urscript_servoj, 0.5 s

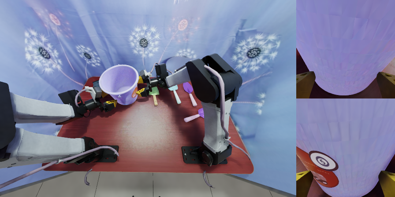R joints 24 131 74 20 -75 -32, 362 84 76, -21 97 -14, 98 21 -5, 88. L joints 27 91 20 25 73 41, 290 231 75, 61 -76 -22, -77 -64 6, 85. Camera 26 5 496, 51 1 -86, 1 -100 -1
servoj([0.4271, 2.2800, 1.2949, 0.3552, -1.3113, -0.5563]) # right
rq_move(15) # right
servoj([0.4745, 1.5915, 0.3424, 0.4406, 1.2792, 0.7226]) # left
rq_move(25) # left

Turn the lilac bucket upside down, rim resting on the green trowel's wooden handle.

servoj([0.4762, 2.2765, 1.2789, 0.4030, -1.3604, -0.5548]) # right
rq_move(22) # right
servoj([0.4401, 1.5791, 0.3648, 0.4031, 1.3558, 0.7597]) # left
rq_move(36) # left
